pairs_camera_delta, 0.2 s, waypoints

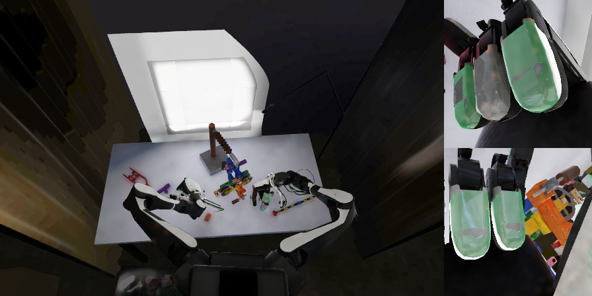R 186 295 1299, -71 68 -19, 42 19 -89, 50, tips 43 114 76, 49 39 82, 24 79 11, 36 79 -5, 51 78 -21. L -208 260 1343, -35 54 76, -4 -82 57, 16, tips 21 -97 66, 22 -53 69, 16 -78 7, 32 -76 -5, 50 -74 -17. Camera 1306, 0 -56 -83

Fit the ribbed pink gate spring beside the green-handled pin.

R: position x=+19 y=-30 z=+0 rotation rx=+3.1 ry=+0.8 rz=+2.4 grip=-1 thumb thumb_x=+0 thumb_y=-1 thumb_z=+0 index index_x=+0 index_y=+1 index_z=+0 | L: position x=+0 y=-6 z=-3 rotation rx=-0.3 ry=+0.0 rz=-3.3 grip=-16 thumb thumb_x=+0 thumb_y=+0 thumb_z=+0 index index_x=+0 index_y=+0 index_z=+0
